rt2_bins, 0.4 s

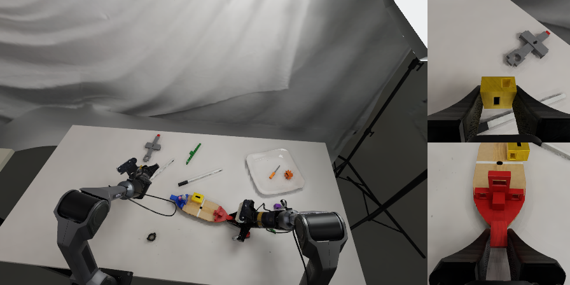R 277 -103 28, 20 74 -64, 97 -26 0, 18. L 433 302 65, 69 32 -65, 60 -76 26, 34. Camera -70 -37 919, 64 3 -77, 9 -100 3

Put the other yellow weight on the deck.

0 128 128 128 128 128 128 244 98 97 137 75 131 119 198
